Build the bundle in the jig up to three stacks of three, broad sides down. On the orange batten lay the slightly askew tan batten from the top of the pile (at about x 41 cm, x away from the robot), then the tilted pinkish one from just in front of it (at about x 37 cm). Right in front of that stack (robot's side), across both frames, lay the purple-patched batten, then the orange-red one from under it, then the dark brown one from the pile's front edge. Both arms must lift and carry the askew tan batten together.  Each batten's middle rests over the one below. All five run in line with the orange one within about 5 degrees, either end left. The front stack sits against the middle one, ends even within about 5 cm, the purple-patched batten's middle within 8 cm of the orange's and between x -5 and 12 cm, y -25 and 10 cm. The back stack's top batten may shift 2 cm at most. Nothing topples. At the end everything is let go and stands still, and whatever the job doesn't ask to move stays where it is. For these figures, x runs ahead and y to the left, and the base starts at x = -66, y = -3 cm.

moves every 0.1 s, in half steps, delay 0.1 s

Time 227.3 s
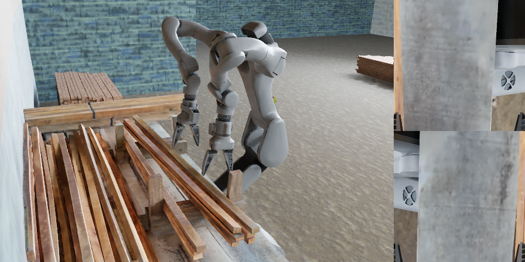C520 R485697741491600497409490459119e468564801 L521696661490599496591511541119e523545614 E500530

R500544496 L497544503
R501530496 L499530504
R498514493 L497514501
R498504493 L497506501
R497500492 L497502501
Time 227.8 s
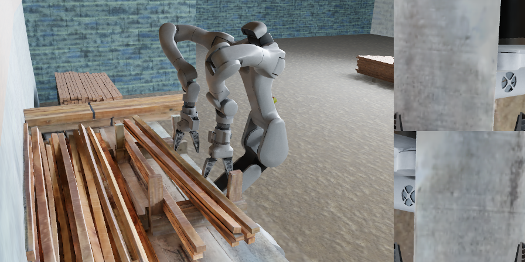C520 R485705742491600497409491459119e466570799 L521704662490599496591511541119e519553615 E500530

R497500492
R497500492 L496500500
R497500492 L496500500
R498500495
hold
hold
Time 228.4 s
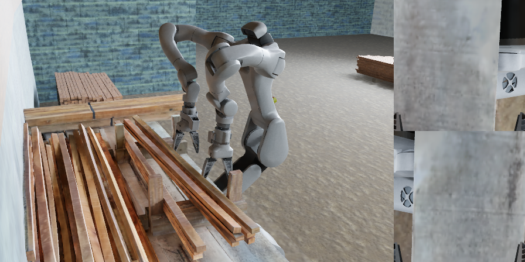C520 R485705741491600496409490459119e466570799 L520704662490599496591511540119e519553615 E500530

R495500496 L496500499
R493500495 L494500498
R490500494 L487500495
R482498491 L481498493
R477498487 L478498489498500499500
R474496485 L477498489
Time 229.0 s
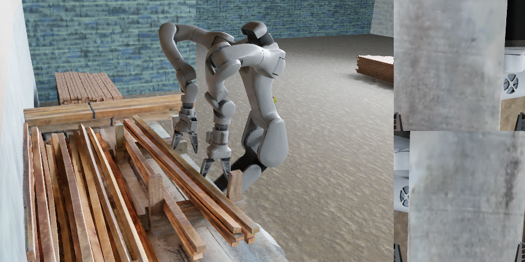C520 R483705741491600497409491459119e466569798 L518705661490599497591510541119e519553615 E500530

R475496486 L477498489
R474496485 L475496488
R475496486 L480496490
R479496488 L481498493
R479496488 L483498493
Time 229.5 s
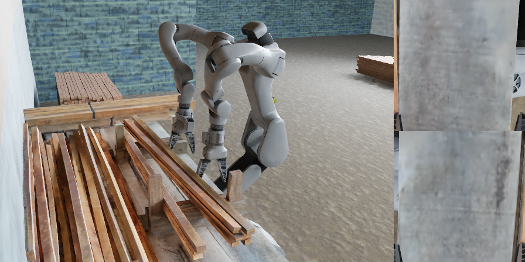C520 R480705739492600497409492459119e466568798 L514705660491600496591509541119e519551615 E500530

R477496487 L482498491
R479496488 L484496492
R482494486e502504505 L486496492
R484494487e502504505 L485498494
R487498495 L489498496
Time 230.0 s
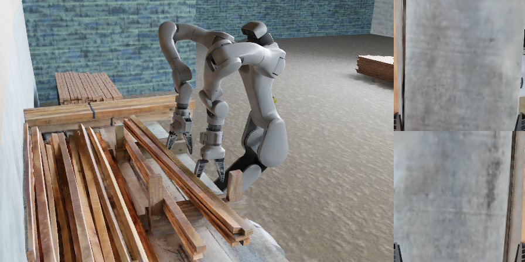C520 R477705737492600497409491459119e466568797 L512705659491600496591510541119e520551615 E500530

R492498499 L491498496
R493498497 L493498495
R493498497 L493498495
R493498497 L493498497
R493498497 L493498497
R494498498 L495498496
L496498499
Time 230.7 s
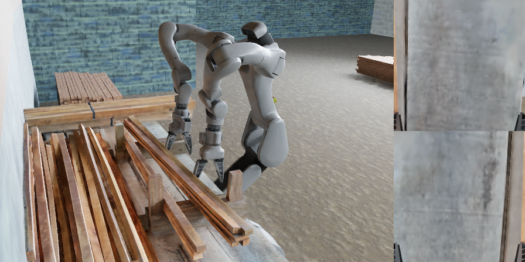C520 R476705737491600496409491459119e466568798 L511704658491600496591510541119e520550615 E500530

L496498499
hold
hold
R506496502 L506494502
R511490504 L511490504
R520468508 L520468508
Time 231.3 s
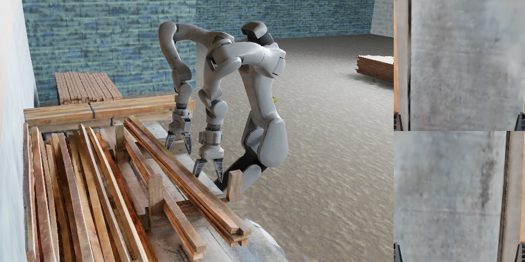C520 R475705737490599496410489459119e466567798 L511704658490599496591511540119e521549615 E500530

R526446510 L527448508
R517422507 L519424505
R510406502 L512408502
R504402500 L508406501
R504404501 L509408499e568438490
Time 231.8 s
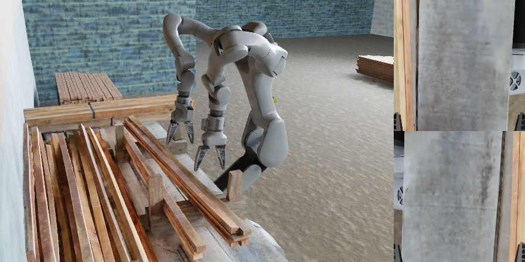C520 R479688738491600496409490459119e470559803 L513687660490599496591511540119e529537614 E500530

R504428501 L509432499e554460489
R502450501 L511456500
R507476503 L512480502
R510492502 L512494502
R512500502 L516500504
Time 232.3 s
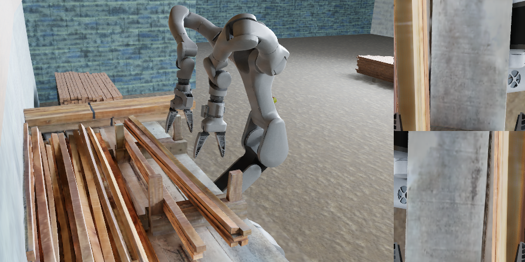C520 R478675738490599496410489459119e475551807 L512674659489599495591512540119e539528613 E500530

R511500504 L516502504
R511502504 L516502504
R511502504 L512502502
R509502504 L508500501
R507500503 L504500501
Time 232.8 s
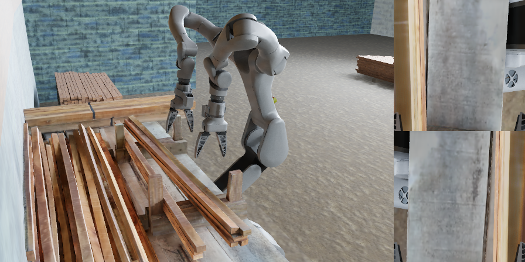C520 R478675738490599496409489459119e475551807 L514674660490599496591511540119e539527613 E500530

R506500502
hold
hold
hold
hold
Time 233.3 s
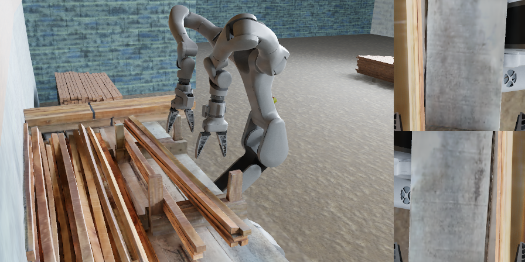C520 R479675738491599496409490459119e475551807 L514674660490599496591511541119e539527613 E500530

hold
hold
hold
hold
hold
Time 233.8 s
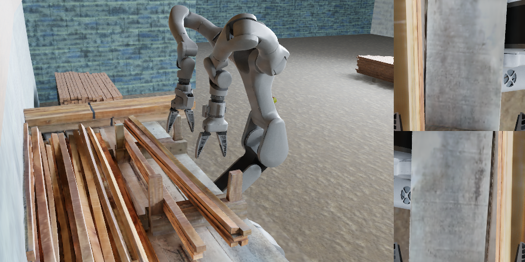C520 R479675738491599496409490459119e475551807 L514674660490599496591511540119e539527613 E500530

hold
hold
hold
hold
hold
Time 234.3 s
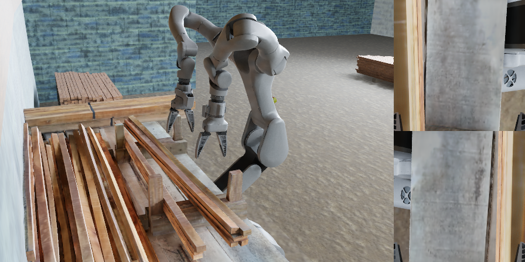C520 R479675738491599496409490459119e475551807 L514674660490599496591511541119e539527613 E500530

done
